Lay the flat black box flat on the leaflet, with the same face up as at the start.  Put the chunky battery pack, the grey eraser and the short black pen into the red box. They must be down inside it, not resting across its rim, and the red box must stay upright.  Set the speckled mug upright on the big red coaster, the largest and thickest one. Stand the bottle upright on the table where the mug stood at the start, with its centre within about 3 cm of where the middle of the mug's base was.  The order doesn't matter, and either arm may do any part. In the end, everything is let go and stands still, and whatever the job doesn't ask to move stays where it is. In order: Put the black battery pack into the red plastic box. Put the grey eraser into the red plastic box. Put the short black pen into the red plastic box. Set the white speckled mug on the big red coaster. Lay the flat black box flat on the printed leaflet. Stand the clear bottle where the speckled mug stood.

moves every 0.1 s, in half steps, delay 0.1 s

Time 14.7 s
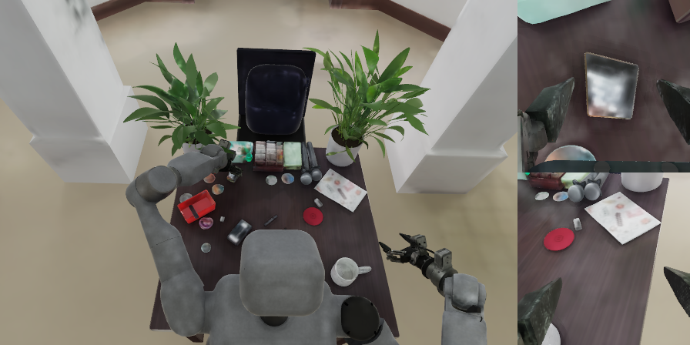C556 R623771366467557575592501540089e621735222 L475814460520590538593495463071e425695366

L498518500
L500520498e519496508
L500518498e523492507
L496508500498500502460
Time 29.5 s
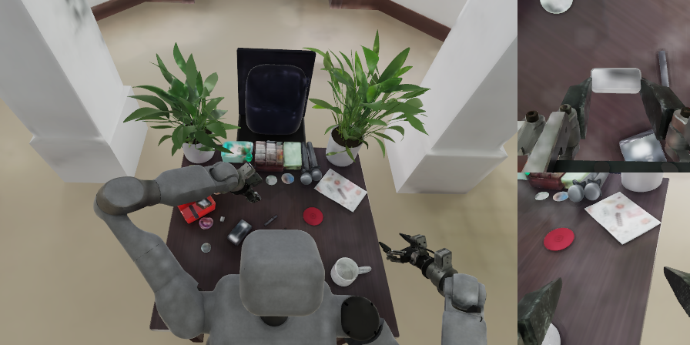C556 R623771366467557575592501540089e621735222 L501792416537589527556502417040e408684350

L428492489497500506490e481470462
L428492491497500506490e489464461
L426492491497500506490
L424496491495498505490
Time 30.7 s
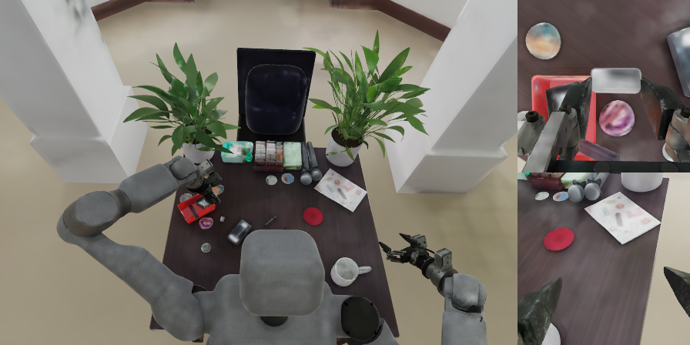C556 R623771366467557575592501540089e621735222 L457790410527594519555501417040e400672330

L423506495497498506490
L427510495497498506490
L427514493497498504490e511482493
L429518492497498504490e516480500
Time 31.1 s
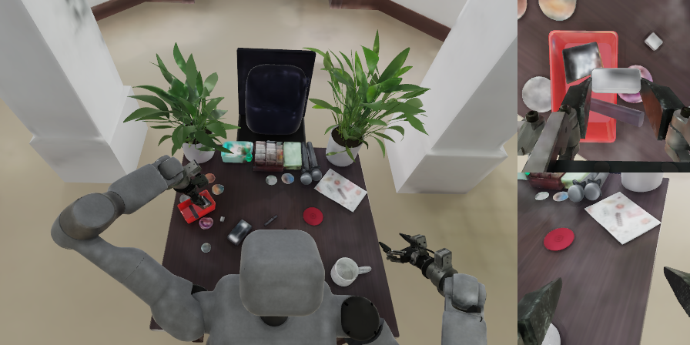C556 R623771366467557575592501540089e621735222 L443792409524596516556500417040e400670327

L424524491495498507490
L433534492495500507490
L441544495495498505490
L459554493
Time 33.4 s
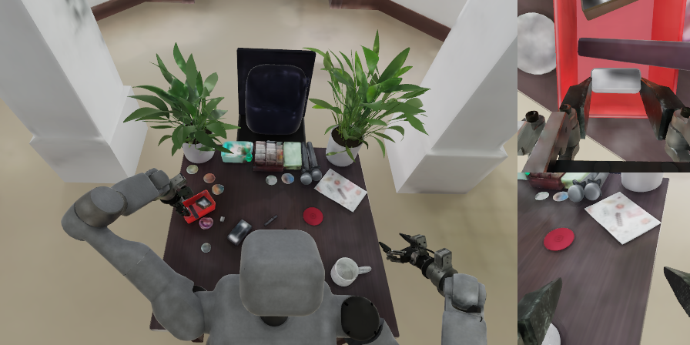C556 R623771366467557575592501540089e621735222 L426813407519597513557500418040e400675335

L504468498500500500509
L508436497
L529418503
L548420500500498500500
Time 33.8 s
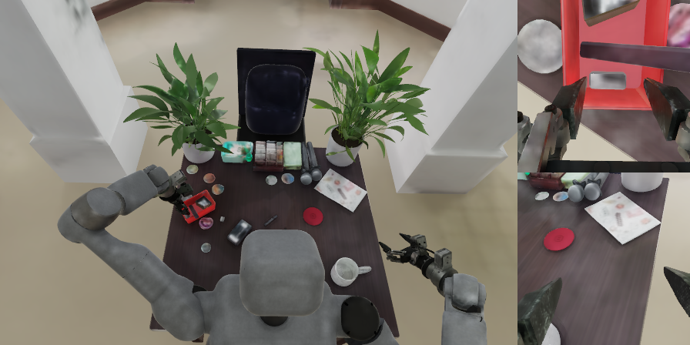C556 R623771366467557575592501540089e621735222 L429804407519597513557500418050e401671332

L562438499500498500495
L560454499502500502495
L564470494502500502494
L566474496e547462508
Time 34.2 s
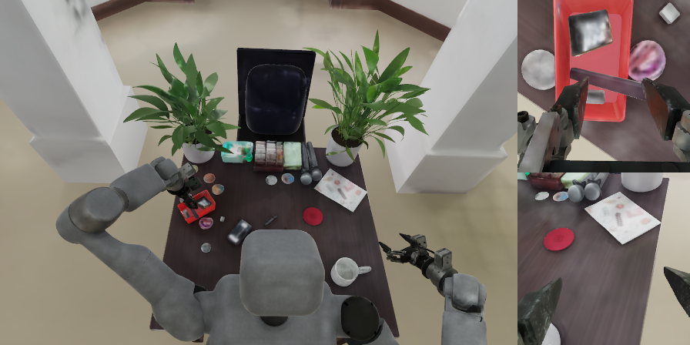C556 R623771366467557575592501540089e621735222 L439794407519597514559500419046e405666330

L568480496500500500500e556460515
L562482497
L564488494500498500500
L568490496e554472516
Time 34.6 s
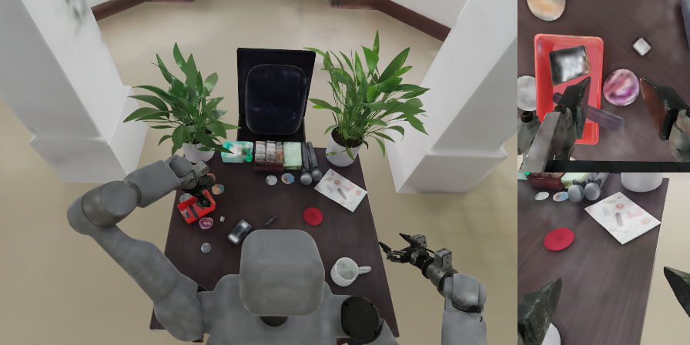C556 R623771366467557575592501540089e621735222 L455790407519597515560500420043e415659332

L568494496500500502494e567470520
L562496497500500504494
L564500494500498502494
L568504492e559484521
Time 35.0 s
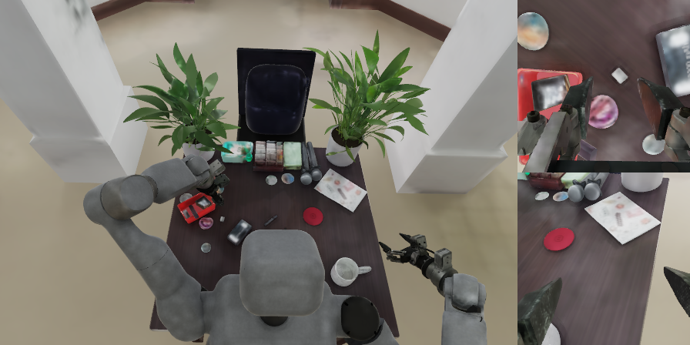C556 R623771366467557575592501540089e621735222 L467789407519597516561501421038e424655335

L569506492e565484522
L566506496500500502500
L566510496500498500495
L566512494498500500495
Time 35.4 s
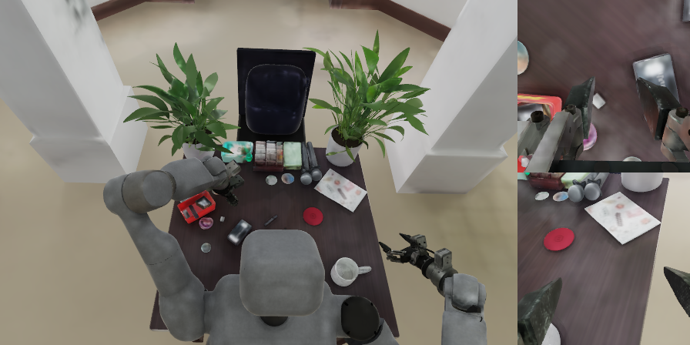C556 R623771366467557575592501540089e621735222 L482789407519597516563501422035e435653340

L566514494498500500495
L566512498
L564514498
L564518498500498502500
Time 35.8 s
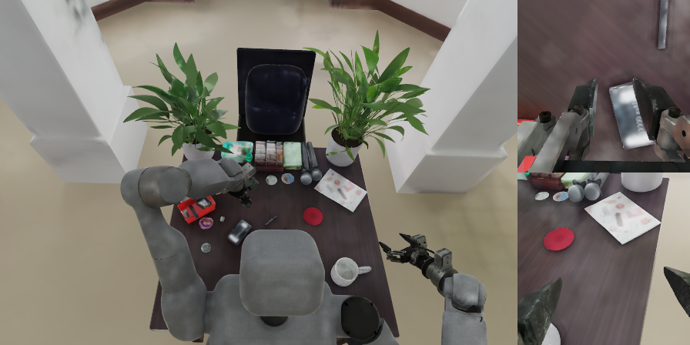C556 R623771366467557575592501540089e621735222 L496792406520597515563500422031e442655345

L564522498e518526534
L564522496e509532537
L566526496500498498500
L564530498
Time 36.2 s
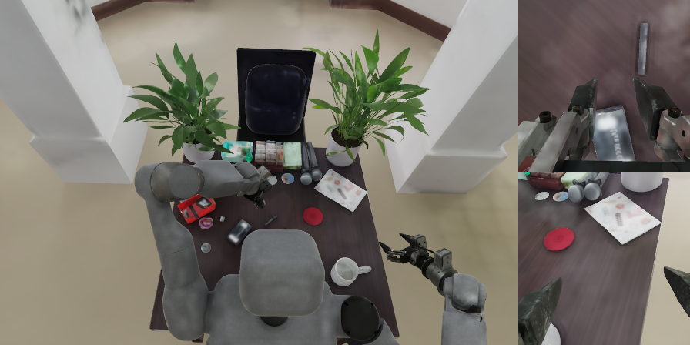C556 R623771366467557575592501540089e621735222 L509796406519597516565500424031e446660351

L538520497e505528528
L528520501e491534529
L531524502
L534528496
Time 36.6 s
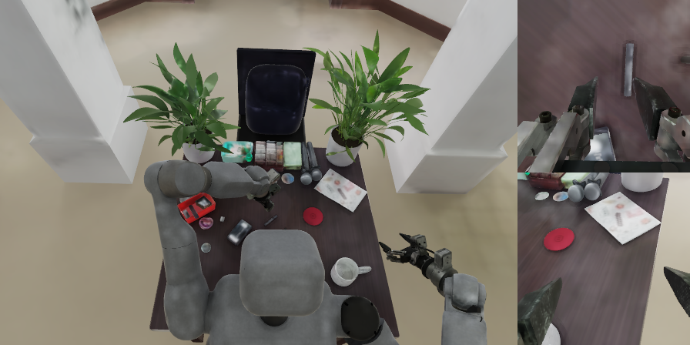C556 R623771366467557575592501540089e621735222 L516801405519597516565500424031e449665356

L520518500e496526521
L510516501e484530520
L508520499
L508520497500498500500
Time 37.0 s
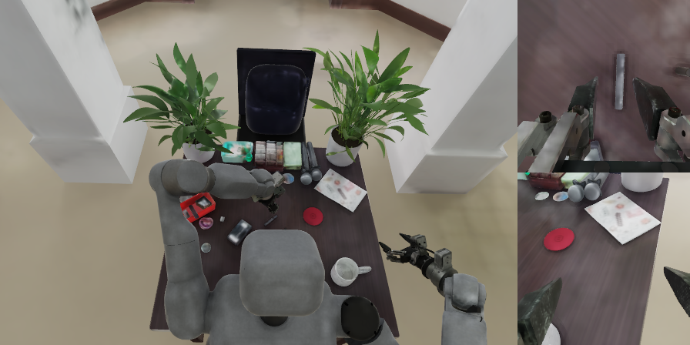C556 R623771366467557575592501540089e621735222 L519804405519597516565500424031e449669360

L506516501
L506516499e490524515
L506516501e486528516
L506516499
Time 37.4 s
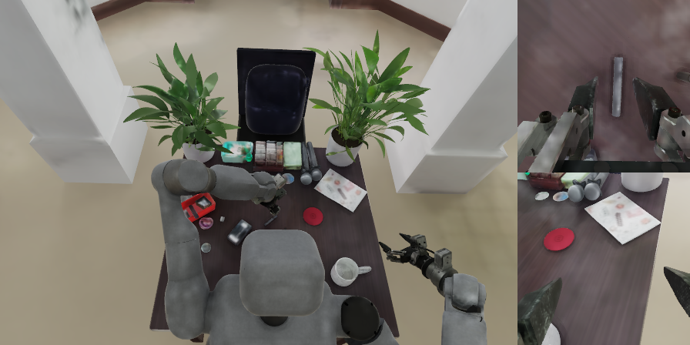C556 R623771366467557575592501540089e621735222 L521808405519597517566500425031e449673362

L504512500
L500506500
hold
hold
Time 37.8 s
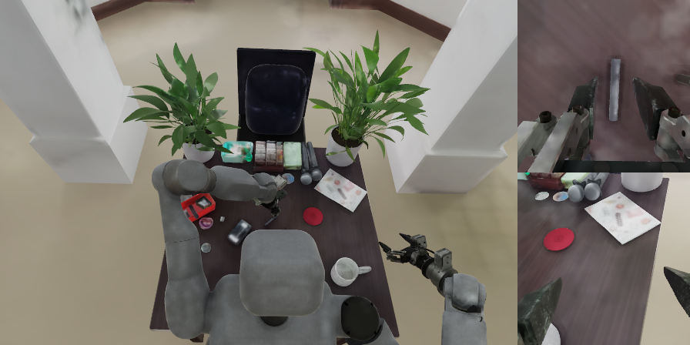C556 R623771366467557575592501540089e621735222 L521809405519597517566500425031e449675364

hold
L500518498
L503534496
L499530494
L496526498e484532516
L497524504e480536517
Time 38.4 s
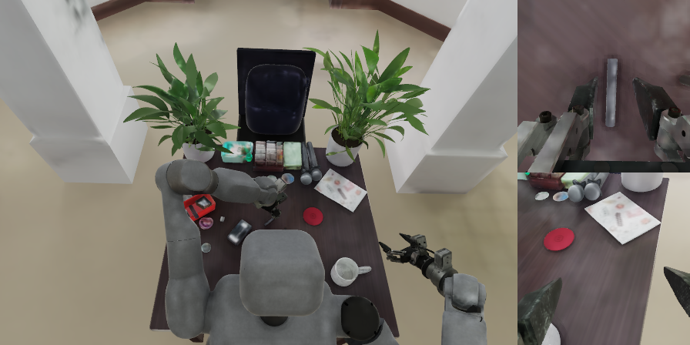C556 R623771366467557575592501540089e621735222 L522814405519597517565501424031e449679366

L502526496
L502520498
L500518502
L498518502e491522509
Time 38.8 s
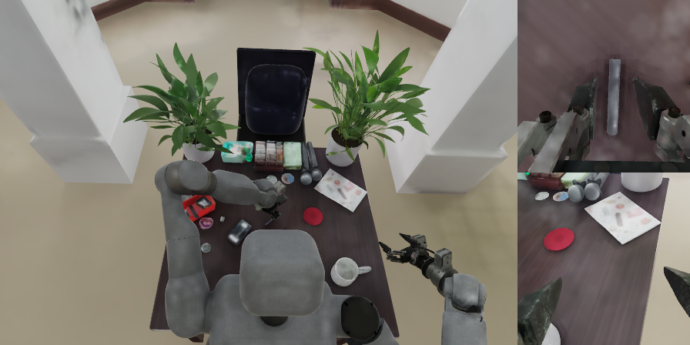C556 R623771366467557575592501540089e621735222 L522819404519597517565500424031e447684368

L496518500e487524510
L500516498
L500510500
L498504502
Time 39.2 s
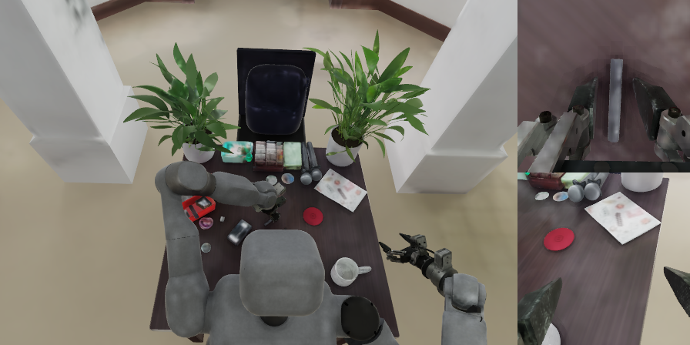C556 R623771366467557575592501540089e621735222 L522821405519597517565500424031e446686369

L498504498
L498504498500502500469
L498504498500502500469
L498502496498500500478
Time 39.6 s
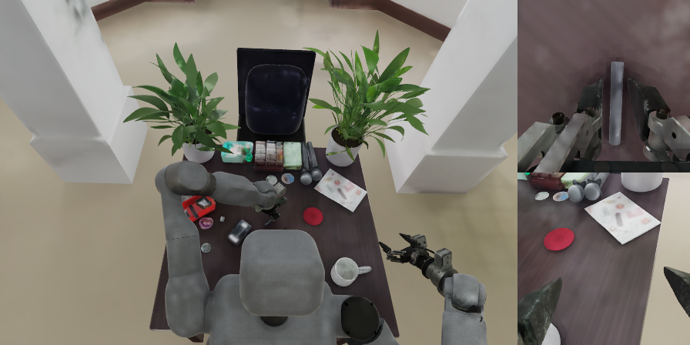C556 R623771366467557575592501540089e621735222 L522822405519597517565501424009e446687370

L498500498498500500492
L498500500500500500492
L498500502500500500492
hold
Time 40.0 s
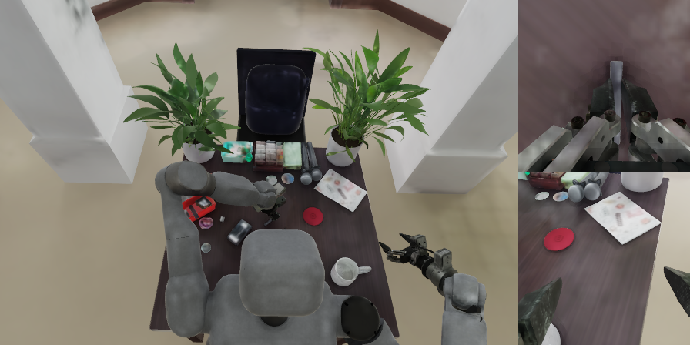C556 R623771366467557575592501540089e621735222 L522822405519597516565500424009e445686369

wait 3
L494474501502496500492
L488448501502492500492
L472434503506484499492
L458438505510478497492
L448450500508478497492e442472467
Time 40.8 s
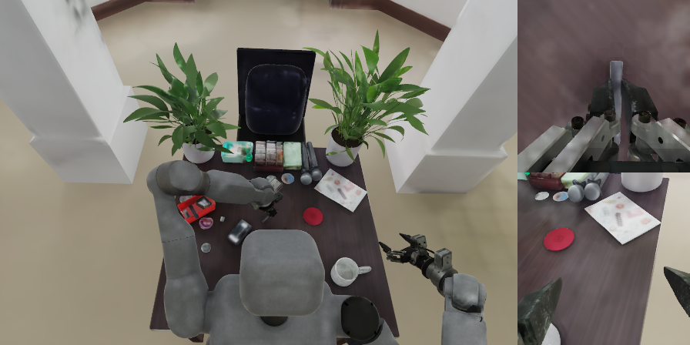C556 R623771366467557575592501540089e621735222 L516811406518596522573502432009e440680365

L445460499508480499492e444478469
L448462500508480499492
L447464498508480499492
L442466501508478499492
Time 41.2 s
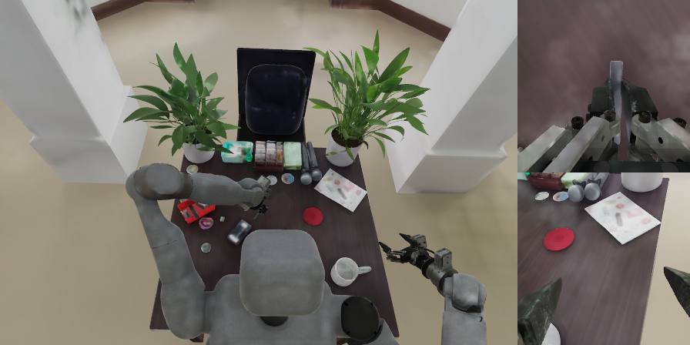C556 R623771366467557575592501540089e621735222 L504804407514595529583505445009e429675358

L441470499506478499492
L440470501506478497492
L440472503508478497492e443500465
L438474503508478499492e441508465
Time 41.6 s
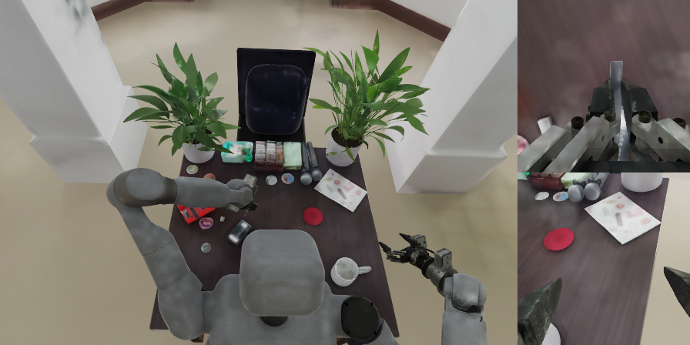C556 R623771366467557575592501540089e621735222 L491798408510593536591506459009e420673351

L442476501508478499492
L444474503508478497492
L440476501508478499492
L436478502508478499492e441524463
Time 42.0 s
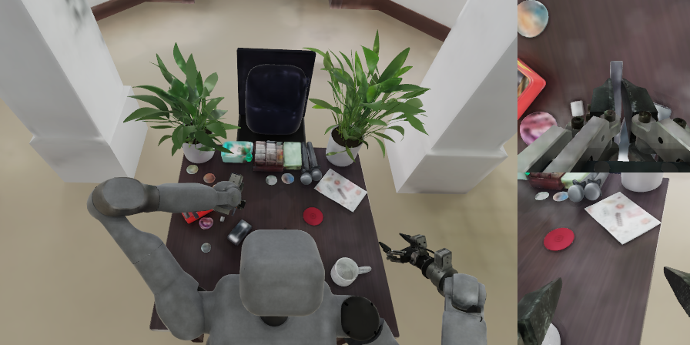C556 R623771366467557575592501540089e621735222 L479794408504591542597507475009e409675343

L438480501508478499492e437532461
L442484501506478497492
L444484501506480497492
L436484504508478499492
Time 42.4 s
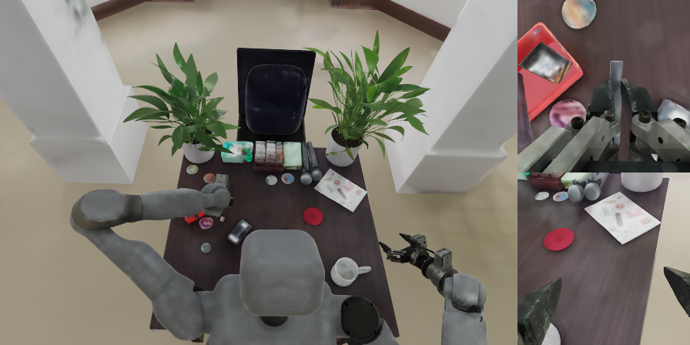C556 R623771366467557575592501540089e621735222 L466791409498589546599507491009e399679336

L436486504508478499492e451536460
L436490504508478499492e449546460
L440492503508478497492
L440496503508478497492
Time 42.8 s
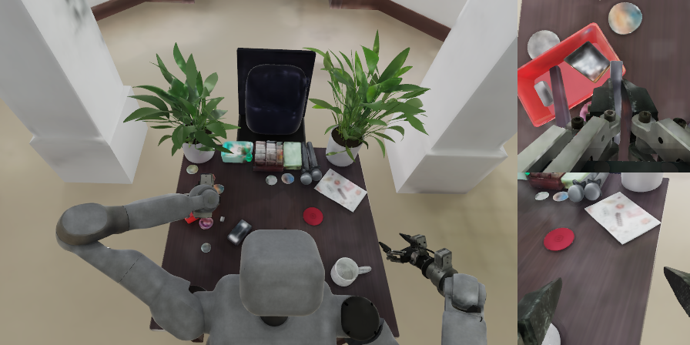C556 R623771366467557575592501540089e621735222 L452789410490586550599507507009e390685328

L436498504508478497492
L434504504508478499492e466542466
L434506504508478499492e468546468
L442518501506478497492
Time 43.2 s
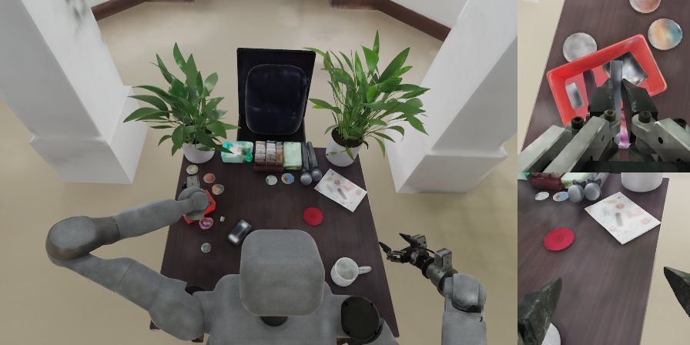C556 R623771366467557575592501540089e621735222 L440789411484584552597505522009e385691322

L442524503508478497492
L448540502506478499492
L454550500506476499492
L472554499502486500492e498530516
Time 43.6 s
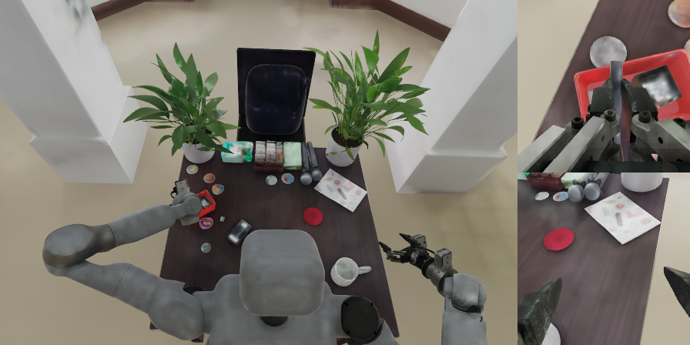C556 R623771366467557575592501540089e621735222 L428796412476581554592502539009e382697320

L486552498e498528514
L494542501500498500492
L498522502
L500520500
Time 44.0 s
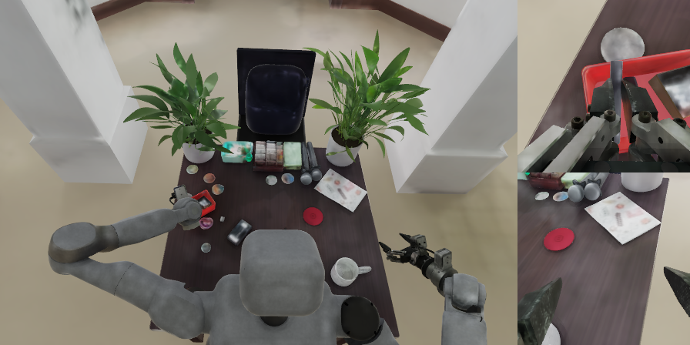C556 R623771366467557575592501540089e621735222 L426805412474581553591502541009e382701322

L500518504
L500520500
L500516502
L500516502
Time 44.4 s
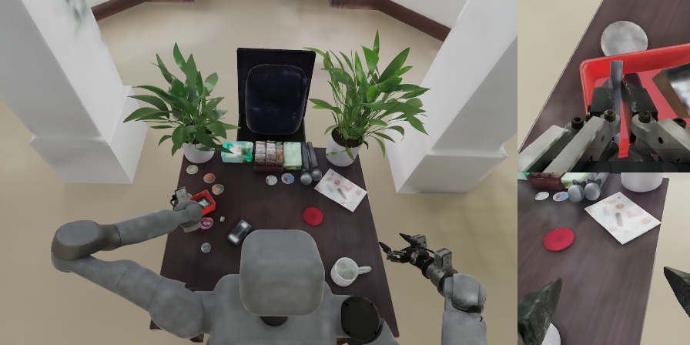C556 R623771366467557575592501540089e621735222 L426808412474581553591502541009e382701324

L500514502
L500514502
L500512502e498512504
L500506502e498512500
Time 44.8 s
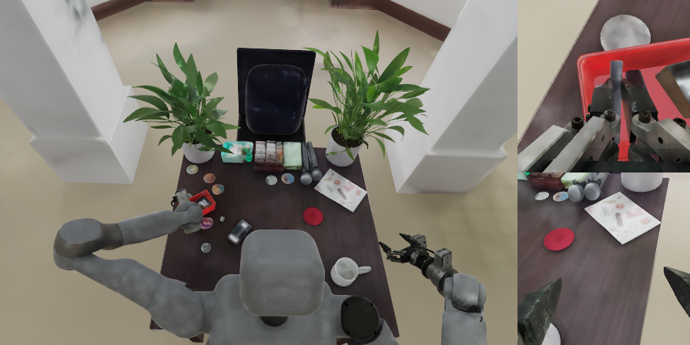C556 R623771366467557575592501540089e621735222 L426811412474581553591502541009e382702325

hold
L500496504
hold
hold
